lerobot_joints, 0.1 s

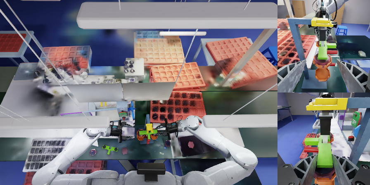R joints -10 -20 -16 -106 60 -9 53, 312 -68 257, -11 91 -39, 99 11 -2, 26. L joints 88 -11 -70 -120 -55 7 -50, 298 89 285, 9 -91 -40, -99 -11 3, 61. Camera 30 56 1284, 49 0 -87, 1 -100 1
{"right_j1.pos": -9.7, "right_j2.pos": -20.0, "right_j3.pos": -16.3, "right_j4.pos": -106.1, "right_j5.pos": 60.5, "right_j6.pos": -9.3, "right_j7.pos": 52.7, "right_grip.pos": 31, "left_j1.pos": 87.5, "left_j2.pos": -10.9, "left_j3.pos": -69.9, "left_j4.pos": -120.5, "left_j5.pos": -54.6, "left_j6.pos": 7.2, "left_j7.pos": -49.9, "left_grip.pos": 73}

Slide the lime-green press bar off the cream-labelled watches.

{"right_j1.pos": -9.4, "right_j2.pos": -18.2, "right_j3.pos": -16.4, "right_j4.pos": -108.1, "right_j5.pos": 60.1, "right_j6.pos": -9.1, "right_j7.pos": 52.6, "right_grip.pos": 0, "left_j1.pos": 87.5, "left_j2.pos": -10.9, "left_j3.pos": -69.9, "left_j4.pos": -120.5, "left_j5.pos": -54.6, "left_j6.pos": 7.2, "left_j7.pos": -49.9, "left_grip.pos": 74}
